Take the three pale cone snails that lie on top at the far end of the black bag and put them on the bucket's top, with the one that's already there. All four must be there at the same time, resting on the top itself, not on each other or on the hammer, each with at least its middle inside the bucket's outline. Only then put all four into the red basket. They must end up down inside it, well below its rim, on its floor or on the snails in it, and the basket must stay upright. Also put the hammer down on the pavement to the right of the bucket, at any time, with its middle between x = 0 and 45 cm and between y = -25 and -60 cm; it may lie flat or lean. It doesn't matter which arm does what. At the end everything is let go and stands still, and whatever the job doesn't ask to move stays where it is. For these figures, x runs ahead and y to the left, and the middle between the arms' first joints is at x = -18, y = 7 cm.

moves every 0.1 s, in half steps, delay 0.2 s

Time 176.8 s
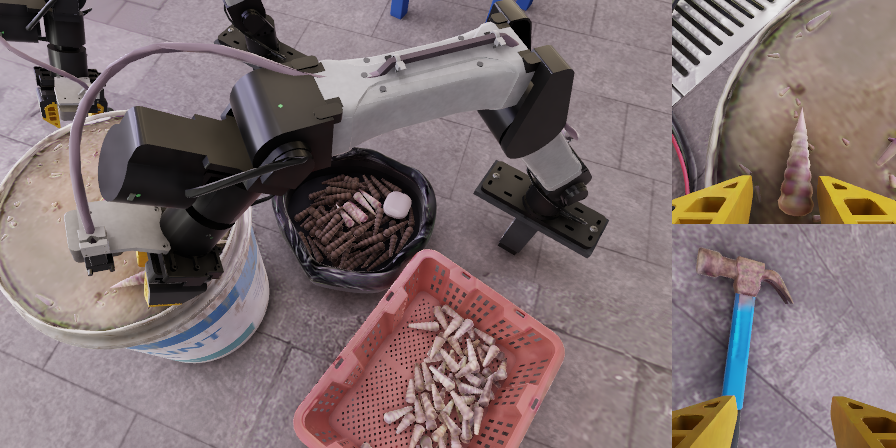C563 R383669382477586454419457460047 L451618289436572473463501593032

L537460528501500494500
L540478545504502488500
L528492564506506484500
L518492580504510485500
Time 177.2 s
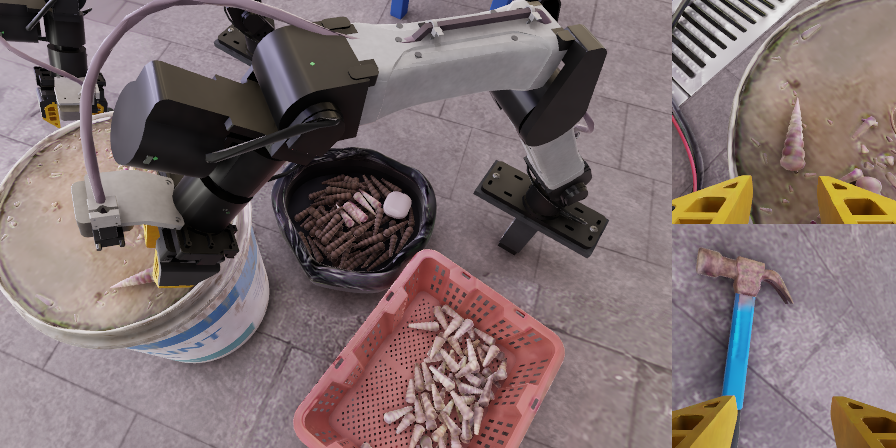C563 R383669382477586454419457460047 L457611292437573474463501593032

L501484578501510492500
L494480563500506497500
L493480535
L493492515
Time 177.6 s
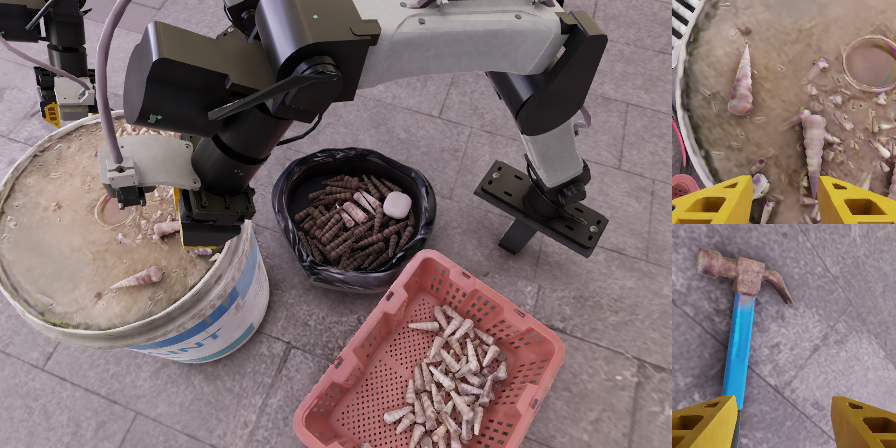C563 R383669382477586454419457460047 L461612304443580481469501595032

L495498503
L497498502
L497498502
L494498502
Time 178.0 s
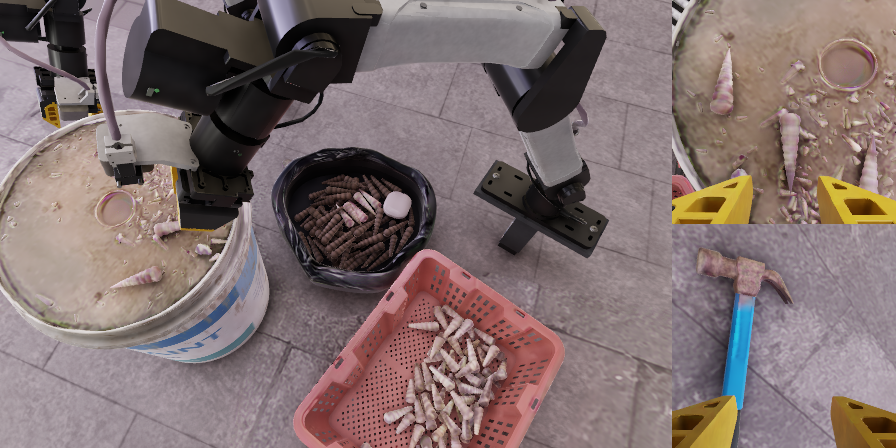C563 R383669382477586454419457460047 L461610306443580482470501595032

L494500502
L494504502
L496514501
L497514500
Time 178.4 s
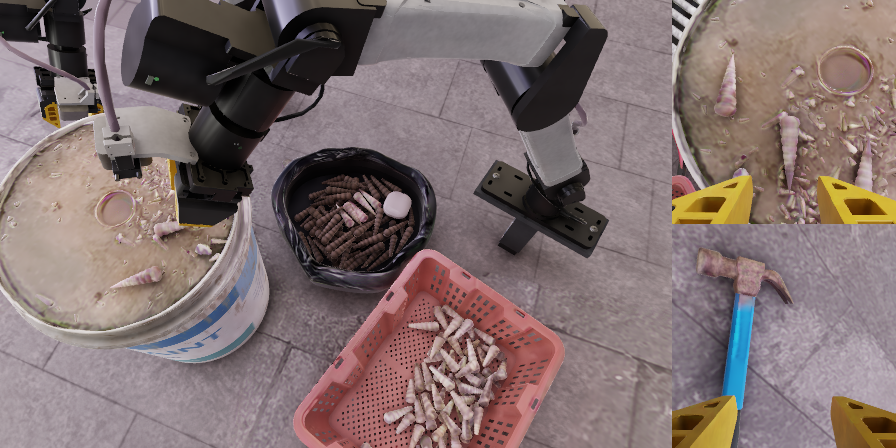C563 R383669382477586454419457460047 L461608307442579480469501595032

L497514500
L497514500
L497512500
L472526495500500500500
L449538490500500503500
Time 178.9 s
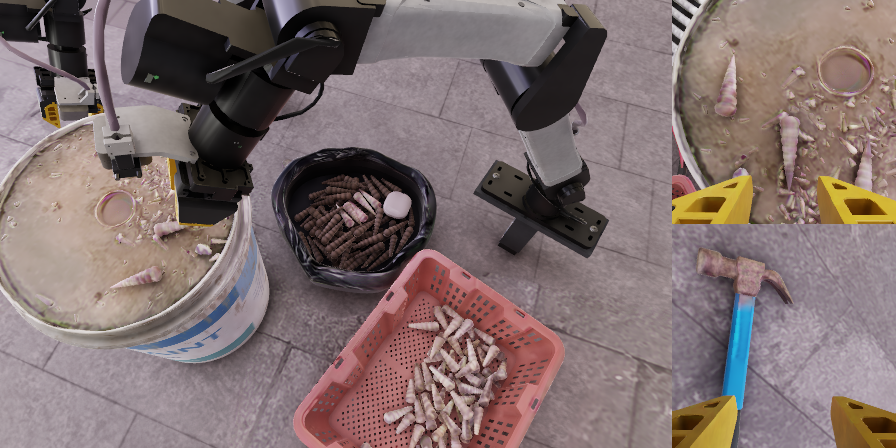C563 R383669382477586454419457460047 L461608307442579480469501595032

L447546488
L460546489
L481536494500500500500
L495542496503500493500
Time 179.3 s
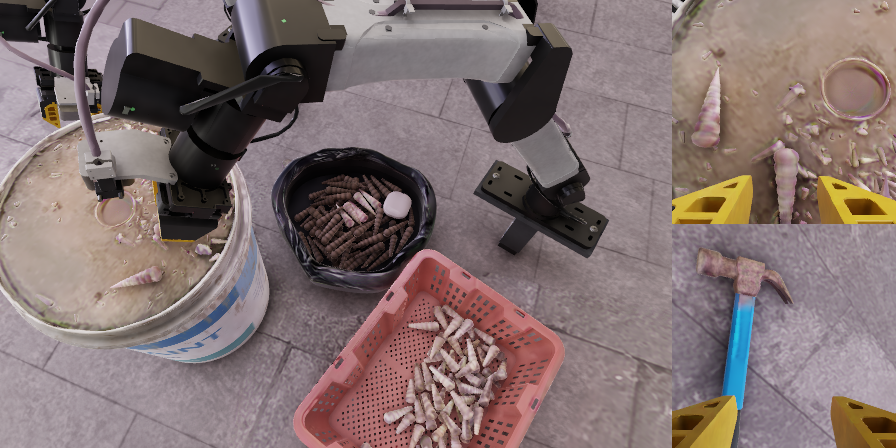C563 R383669382477586454419457460047 L453615305441578479469501595032

L502538499501500492500
L502528499501500494500
L502520499
L502514499
